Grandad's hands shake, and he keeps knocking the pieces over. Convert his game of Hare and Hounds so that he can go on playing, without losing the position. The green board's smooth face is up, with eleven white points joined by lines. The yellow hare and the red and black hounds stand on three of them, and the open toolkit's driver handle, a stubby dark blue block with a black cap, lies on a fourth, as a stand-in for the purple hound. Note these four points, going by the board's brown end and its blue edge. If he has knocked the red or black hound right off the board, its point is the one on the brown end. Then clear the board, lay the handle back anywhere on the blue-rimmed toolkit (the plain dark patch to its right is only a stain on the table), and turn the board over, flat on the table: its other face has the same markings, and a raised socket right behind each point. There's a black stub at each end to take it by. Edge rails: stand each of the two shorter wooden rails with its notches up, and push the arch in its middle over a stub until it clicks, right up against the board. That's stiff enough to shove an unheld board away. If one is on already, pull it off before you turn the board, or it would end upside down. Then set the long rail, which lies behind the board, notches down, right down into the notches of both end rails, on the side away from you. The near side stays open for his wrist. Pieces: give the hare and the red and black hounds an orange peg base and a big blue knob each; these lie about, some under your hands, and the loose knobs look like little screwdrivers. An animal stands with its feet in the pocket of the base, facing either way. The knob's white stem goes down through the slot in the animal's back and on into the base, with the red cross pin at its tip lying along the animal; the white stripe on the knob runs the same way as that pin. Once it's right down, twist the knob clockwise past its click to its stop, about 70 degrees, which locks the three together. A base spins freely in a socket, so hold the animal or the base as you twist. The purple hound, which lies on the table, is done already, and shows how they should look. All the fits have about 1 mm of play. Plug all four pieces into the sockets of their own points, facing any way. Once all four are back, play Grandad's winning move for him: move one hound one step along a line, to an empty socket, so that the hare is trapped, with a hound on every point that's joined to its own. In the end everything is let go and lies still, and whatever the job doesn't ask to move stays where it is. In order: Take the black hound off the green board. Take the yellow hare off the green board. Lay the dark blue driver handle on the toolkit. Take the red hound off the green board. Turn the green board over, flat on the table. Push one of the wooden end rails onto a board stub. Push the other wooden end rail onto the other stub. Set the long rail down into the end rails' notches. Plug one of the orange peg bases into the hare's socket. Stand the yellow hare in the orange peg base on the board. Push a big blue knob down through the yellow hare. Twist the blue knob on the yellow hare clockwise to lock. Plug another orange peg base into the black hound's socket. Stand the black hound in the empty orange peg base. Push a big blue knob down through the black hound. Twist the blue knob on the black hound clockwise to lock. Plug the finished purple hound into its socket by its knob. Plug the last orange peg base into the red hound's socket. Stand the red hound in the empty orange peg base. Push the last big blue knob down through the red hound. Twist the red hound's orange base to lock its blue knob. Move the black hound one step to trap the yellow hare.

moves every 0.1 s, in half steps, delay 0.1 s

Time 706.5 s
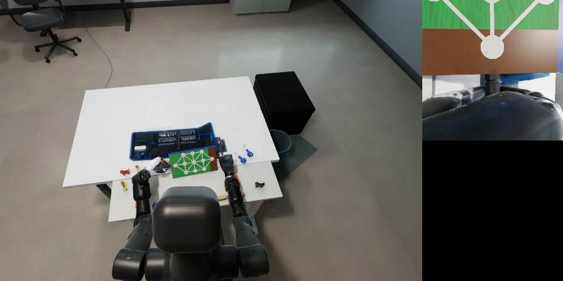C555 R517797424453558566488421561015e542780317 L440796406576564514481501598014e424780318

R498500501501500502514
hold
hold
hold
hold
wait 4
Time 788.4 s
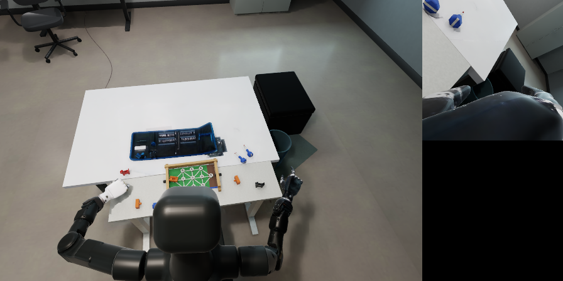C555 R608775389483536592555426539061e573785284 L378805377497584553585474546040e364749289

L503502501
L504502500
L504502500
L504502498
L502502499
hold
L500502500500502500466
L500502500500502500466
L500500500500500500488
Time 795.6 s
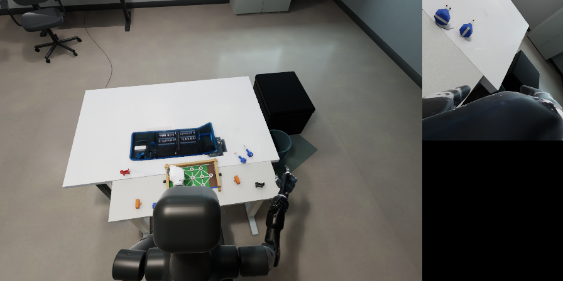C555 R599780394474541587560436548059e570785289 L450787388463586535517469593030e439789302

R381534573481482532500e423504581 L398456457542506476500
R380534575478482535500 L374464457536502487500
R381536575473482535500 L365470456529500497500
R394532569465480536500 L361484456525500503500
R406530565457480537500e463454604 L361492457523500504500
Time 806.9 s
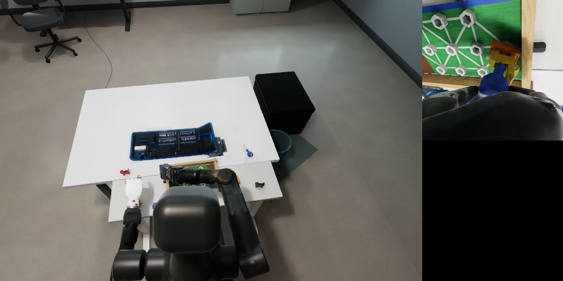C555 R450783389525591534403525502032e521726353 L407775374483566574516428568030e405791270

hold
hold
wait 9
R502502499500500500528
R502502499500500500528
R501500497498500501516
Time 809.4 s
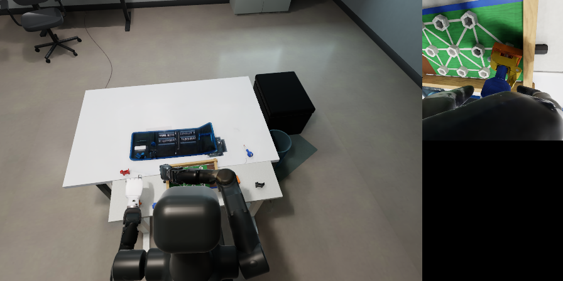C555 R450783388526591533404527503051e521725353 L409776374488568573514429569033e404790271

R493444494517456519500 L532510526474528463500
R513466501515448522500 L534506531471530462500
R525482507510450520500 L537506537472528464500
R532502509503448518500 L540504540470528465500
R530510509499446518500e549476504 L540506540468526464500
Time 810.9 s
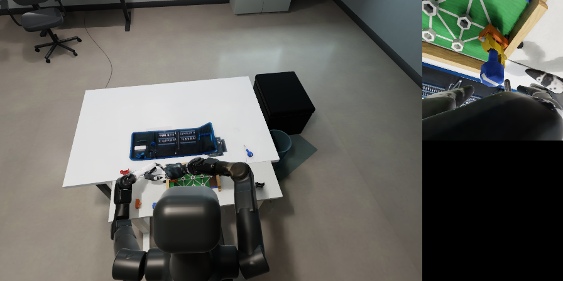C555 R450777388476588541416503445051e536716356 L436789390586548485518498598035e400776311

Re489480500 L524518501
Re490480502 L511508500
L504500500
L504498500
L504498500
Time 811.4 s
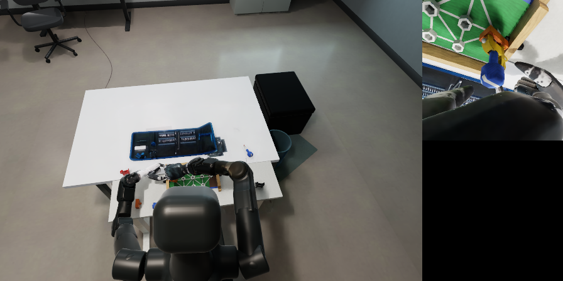C555 R451777388477588541417504445051e535714356 L440792391587546482520501598035e401775314

hold
hold
hold
hold
hold
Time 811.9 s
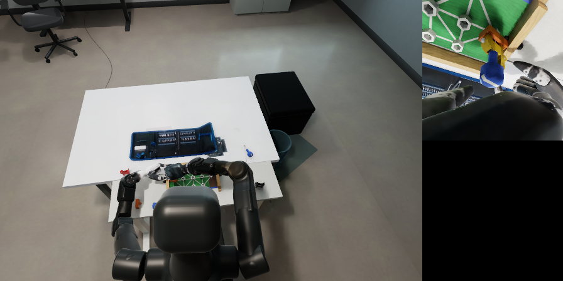C555 R450777388477588541417503445051e534714356 L441792391587546482520501598035e401775314

R500512504501502502500 L511512500501502502500
R497526508502504504500 L523524497502504504500
R497534510502504504500 L528530495502504506500
R499542507499504503500 L527532493502504506500
R500532506 L519526494
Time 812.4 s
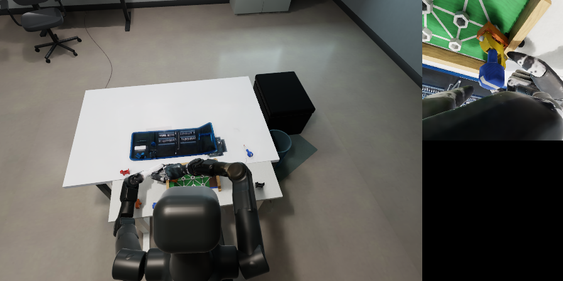C555 R449780390475587542415502447051e534717356 L445795391586548481522499597035e403776314

R500522504 L513520495
R501514502 L506512498
R502508499 L501508497
R502506499 L499506498
R502504499 L497504499
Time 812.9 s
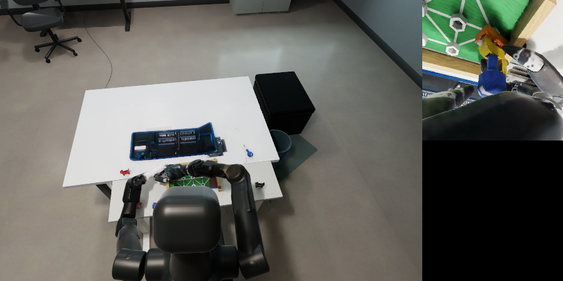C555 R449783391475587542415501447051e532720356 L447797390585548480523499597035e405777313

R502504499 L497504499
R502504499 L497504499
R503504501
hold
R502502499501500502467 L500500500501502502471
R502502499501500502467 L500500500500502500471
R500500500500500500484 L498500501500500500487
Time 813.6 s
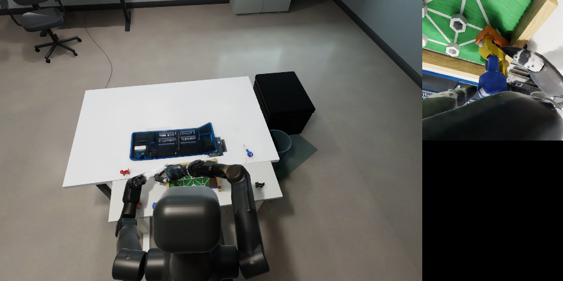C555 R449783391475587543415501447035e533720356 L447798390585549480524499597019e405777313

R499500498500500500494
R500500500500500500494
R500500500500500500494
R500500500500500500504
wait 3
R501502497500506500500 L500500500500498500500
R502504495500514500500 L500500500500494500500
R501506493498522501500 L500502500498488501500
R502504495498528501500 L499502498500484500500
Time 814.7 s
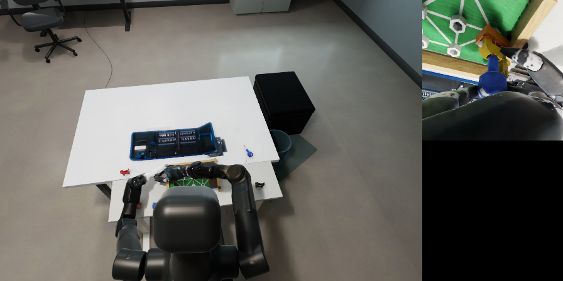C555 R449783391477586545412501453030e533721356 L447798390585549481521500598014e405778312

R501504493498530501500 L501502497500484500500
R500504494498530501500 L500502496500484500500
R498506494497530499500 L500502496500484500500
R497506493497530499500 L500502496502482499500
R497504493498532501500 L501502497500484500500
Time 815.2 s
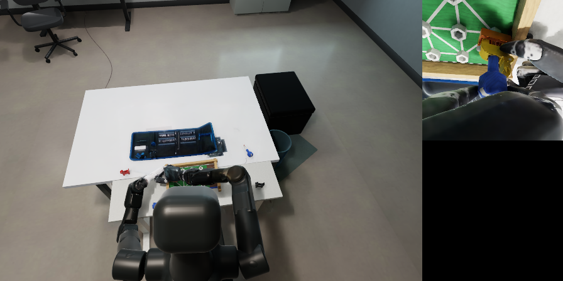C555 R450783391490586549402501478030e533723355 L447798390587549493508500600014e406782307

R497504493498532501500 L500502496500484500500
R494506492498530501500e481540491 L501502497500484500500
R493506492498530501500e480548489 L500502496500482500500
R494510492496532502500 L501502497500484500500
R494508490496530502500 L502502495501484497500
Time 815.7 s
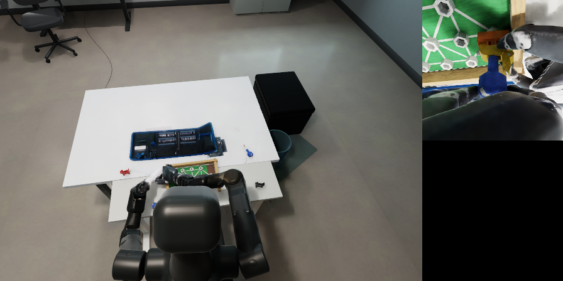C555 R450783391504586550400501507031e528729353 L447798389587550505494500600014e410785302

R491506489498528501500e467540483 L503502497501484497500e544522480
R491506489498530501500e466546480 L503502497499484498500e551522481
R494510490496532502500 L505500496499482498500
R492510490496530502500 L505500496499482498500
R489506489498522501500e463532478 L505502496499488498500
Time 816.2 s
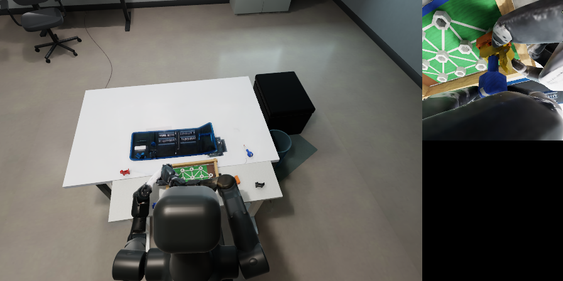C555 R450783391517586548406501533031e521736350 L447798389585550518480499598014e418789299

R490506491498518501500e472538479 L505502496499492498500e551512492
R493510492496510502500 L503502497e545510494
R495508493496504502500 L507500497500496496500
R498508494 L507498497
R498508494 L507500497
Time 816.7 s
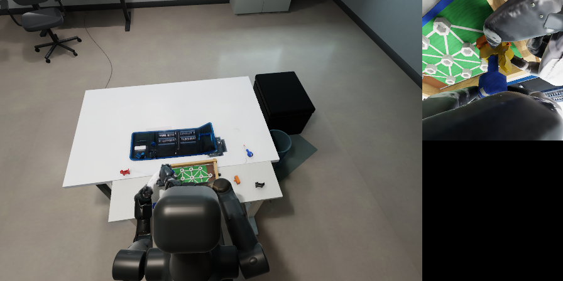C555 R449783390523586546409501543031e516740347 L446798389584549523473499596014e424791297

R498508494 L506502498
R498508494 L506500498
R498506494 L506500498
R498506494 L504500498
R498508494 L504500498
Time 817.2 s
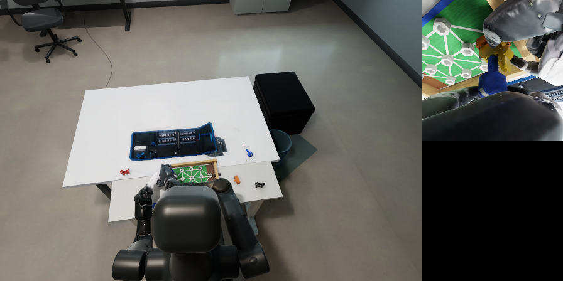C555 R449783390523586546410501543031e516740347 L446798389583550524473499596014e425791297

R498508494 L504500498
R498506494 L504500498
R498506494 L504500498
R498506494 L504500498
R498506494 L504500498
R498506494
R498506494
R498506494
R498506494498500501537 L502502499499502498523
R498506494498502501537 L502502499499502498523
R498504496498502501521 L494498502501498502514
R501498502500500500505 L485498506502496504505
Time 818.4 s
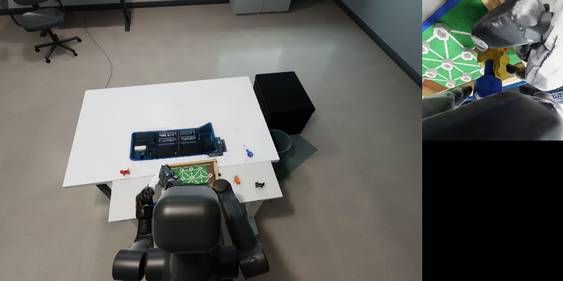C555 R449784389522587545410501543057e516741347 L449798388585548521476500597027e425791297

R504498505 L485500506
R502496504 L489500505
L491498504
L494498502
hold
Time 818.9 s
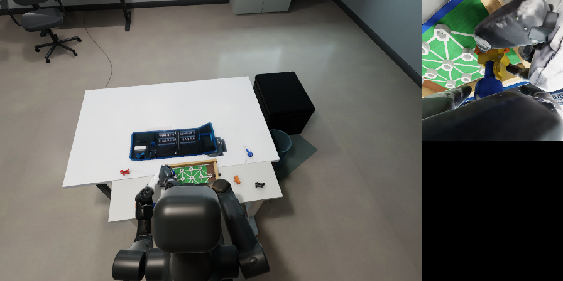C555 R449785389522587545410501543058e516741347 L448798389585549522475500597028e425791297

hold
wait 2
R501476491500500500511 L485480489
R501452482500498500511 L468458481503498501500
R545452488481494517506 L459446484523496519500
R592468497461492531500e646530514 L460450493542494535500e516512472
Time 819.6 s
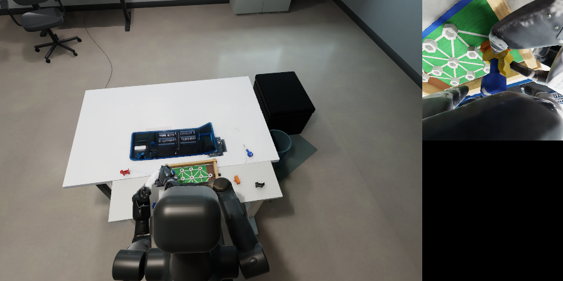C555 R449780386520589542409501541065e520740348 L444793387583550525473496596028e423791296

R641488522459504527500e670548497 L460448508549498545500e515508483
R661520523459516521500 L465442519544498545500
R653528515463518515500 L463438530543500547500
R645524516469518513500 L461434537543502552500
R644522519473520513500 L473452528532506541500
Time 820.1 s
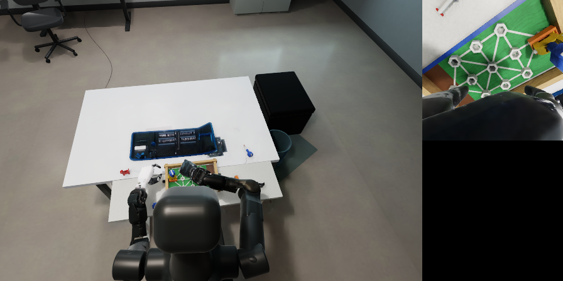C555 R477779387501600509411497545066e551745347 L433779391558564550482450585028e420791294

R645524516473524513500 L482468518521506530500
R644526514473526513500 L490486508511504515500
R642526515473528513500 L499496503
R645528516472532516500
R644528514473534518500
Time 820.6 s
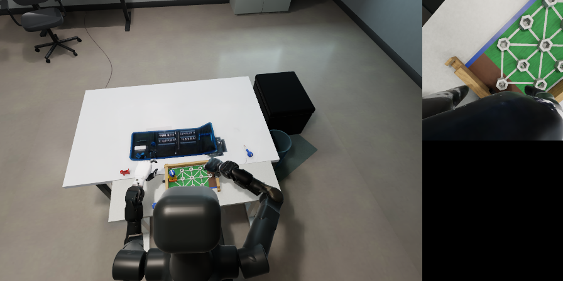C555 R508783389487598485421499561066e575746338 L429774395548566558494437577028e414789296

R645532512472538522500
R643534511469540526500
R629534510470542532500
R610530509473544539500
R590532504473544544500
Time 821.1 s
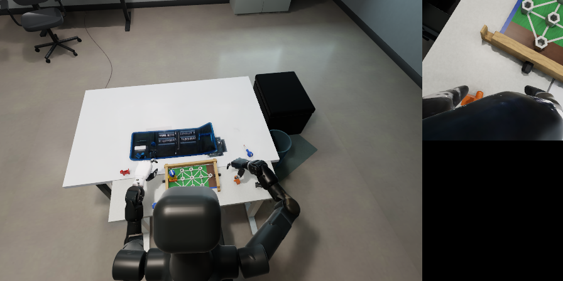C555 R537789392456584469443500582066e589747327 L429774395548566558495437577029e414789296

R580536500473542546500
R545544494484528530500
R518554491493516514500
R495534489496504506500
R491516493
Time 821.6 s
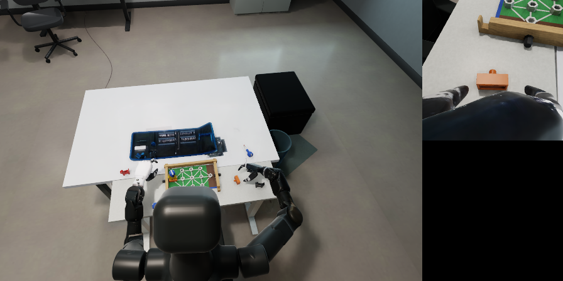C555 R549797392429565473465501594066e592752320 L429774395548566558495437577029e414789296

R496502500
hold
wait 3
R490514497
R484528493500498500500
R477534492
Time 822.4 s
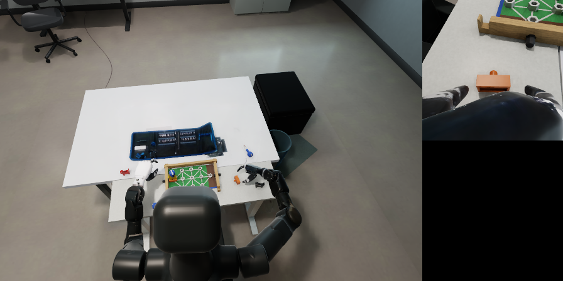C555 R548798392428564473465500594066e591754320 L429774395548566558495437577029e414789296

R478536489
R483530490498498501500
R488522492
R495514498
R497508499
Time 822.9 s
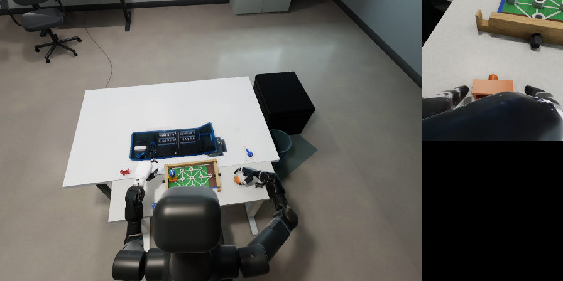C555 R544804390428563472464501593066e588757320 L429774395548566558495437577029e414789296

R499504498
hold
R500504500
R500504500
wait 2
R500502500502500499468
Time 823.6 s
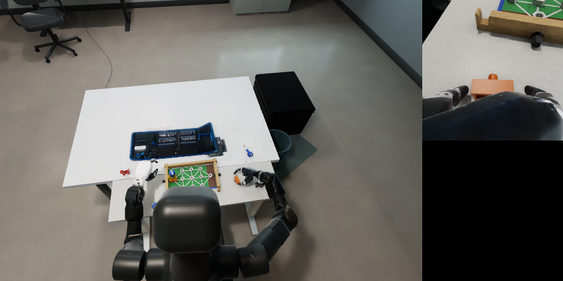C555 R544804390428563472464501593066e588757320 L429774395548566558495437577029e414789296

R500502500500500500468
R499502498500500500484
R499500498500498500494
R499500498500498500494
R499500498500500500494
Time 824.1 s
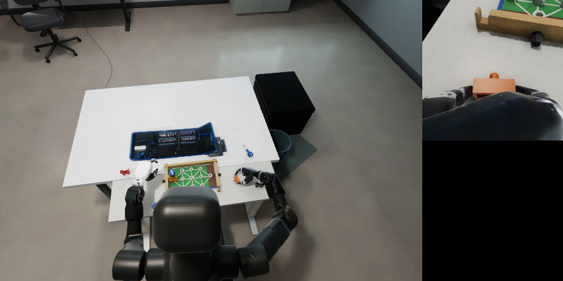C555 R544805390428564472464500593046e588757320 L429774395548566558495437577029e414789296

R500500500500500500504
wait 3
R496474502502500499500
R493450503504498498500
R481452506523484488500
R472464511541476479500
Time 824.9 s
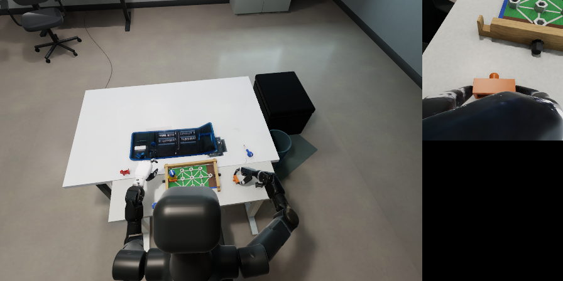C555 R543801390431566471461499592046e589757319 L429774395548566558495437577029e414789296

R460474512551470477500
R455482507552468479500
R447484509553470481500
R439486510551470481500
R421488509550468486500e486500514
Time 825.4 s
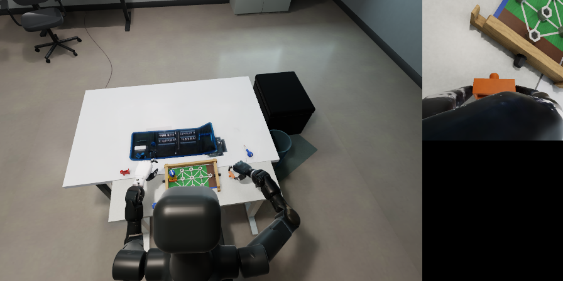C555 R534796394452587492438472573046e590756319 L429774395548566558495437577029e414789296

R412488512551468488500e481498523
R410484518553468487500
R406478523554468489500
R400480524550466490500
R397486523547464489500e452488552
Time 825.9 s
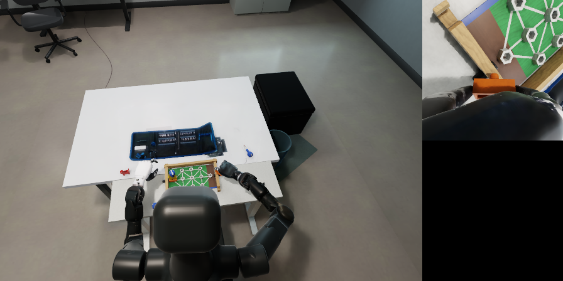C555 R515794398462590522418457536046e584758323 L429774395548566558495437577029e414789296

R397486523549462487500e449478560
R403482527550462484500
R406480530547462483500
R407482527544460482500
R417486523540458477500
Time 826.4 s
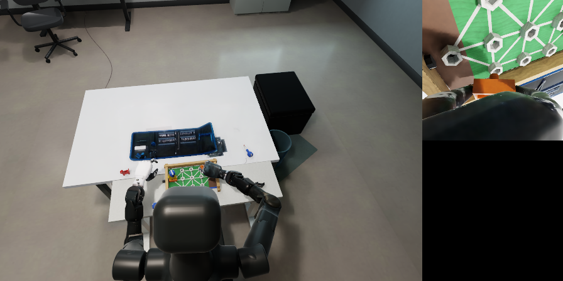C555 R494794402464582544407464490046e571754335 L429774395548566558495437577029e414789296

R425484522539458473500e430446561
R434488523534460467500e427436560
R436490524533460460500
R449504519520476475500
R463522509507490491500
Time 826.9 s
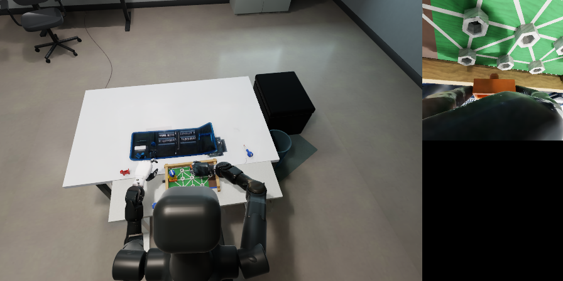C555 R480795407469577555411497454046e555745347 L429774395548566558495437577029e414789296

R481522501
R492512497
R495500498
hold
hold
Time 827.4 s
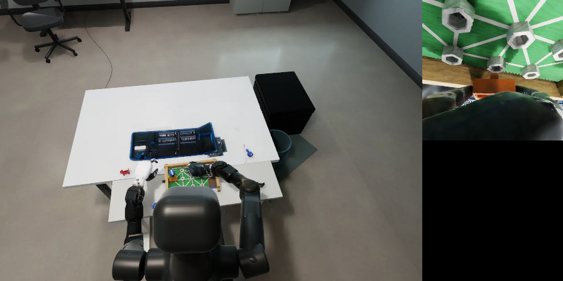C555 R476798408469577555413500451046e549745348 L429774395548566558495437577029e414789296

R498502496
R496508491
R499510492
R500510496
R500512500
R501516502
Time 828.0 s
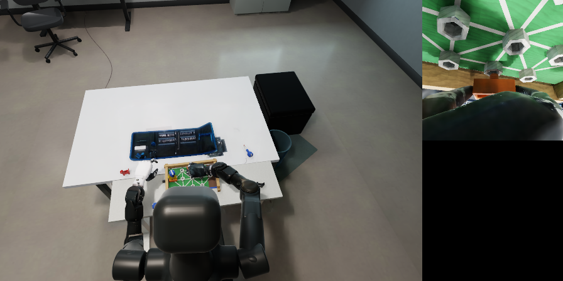C555 R476800406469577555413500451046e549746347 L429774395548566558495437577029e414789296

R500512500
R497512499
R499514503
R497516503
R497516503
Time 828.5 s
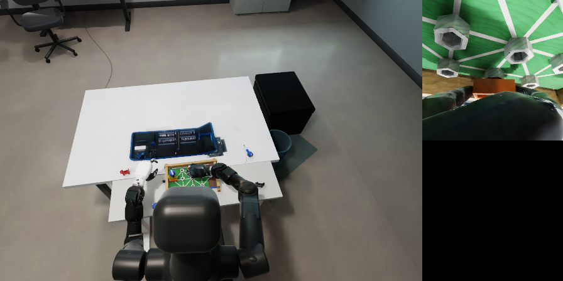C555 R476802407469577555413500451046e547747347 L429774395548566558495437577029e414789296

R499510503
R497508499e494494502
R501508497e497494503
R501508497
R501506497
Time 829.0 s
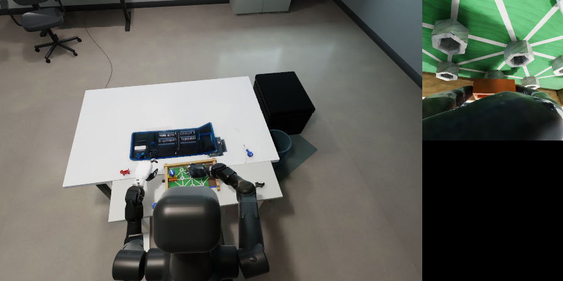C555 R475803408468576556413499451046e545747347 L429774395548566558495437577029e414789296

R501508497
R502508499
R501506497
R501506497
R501506497
R501506497
R501506497
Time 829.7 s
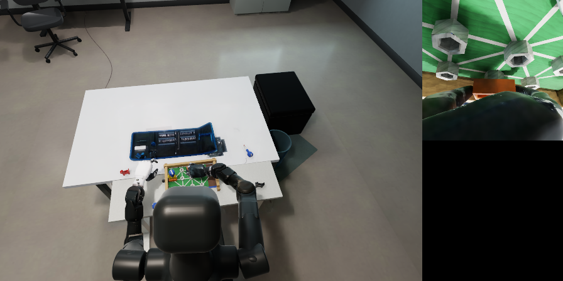C555 R475803408468576556413500451045e545747347 L429774395548566558495437577029e414789296

R501506497
R501506497
R501506497499500498522
R501506497499500498522
R501504497499500498513
R499492503501500502505
R500490504
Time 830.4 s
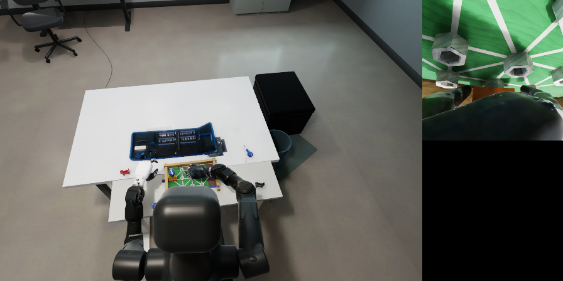C555 R476805407470578555413501451058e546747347 L429774395548566558495437577029e414789296

R499492503
R499494503
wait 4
R509476490
R517454478
R563446474500514511500
R604452475499526520500
R638476474498542516500
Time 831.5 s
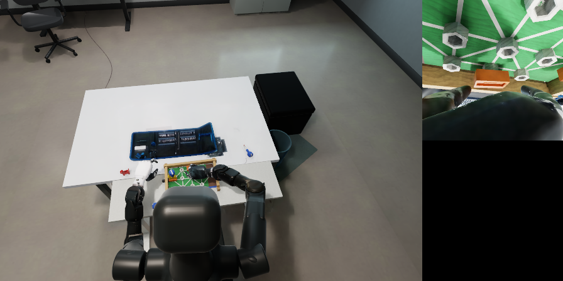C555 R479795402467575557412496453059e558744346 L429774395548566558495437577029e414789296

R649498469494552507500
R643500463494552502500
R637498465496550500500
R635500466496550495500
R636500468495552493500
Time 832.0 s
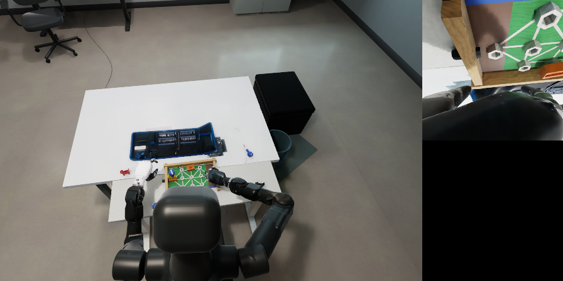C555 R510792396489575565401491493059e586745331 L429774395548566558495437577029e414789296

R631500466495554493500
R631500466497556493500
R628502465494558492500e543520431
R626502465493560492500e532530431
R619508462490562497500
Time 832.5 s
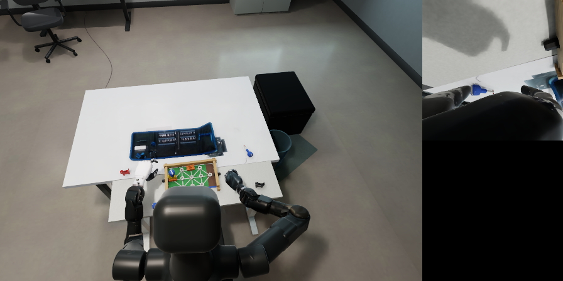C555 R541789390525576560409498540059e598746317 L429774395548566558495437577029e414789296

R612514463487562501500
R587510471487562505500
R568504481487562512500e477554481
R544506486487558521500e463566485
R534518482485558528500
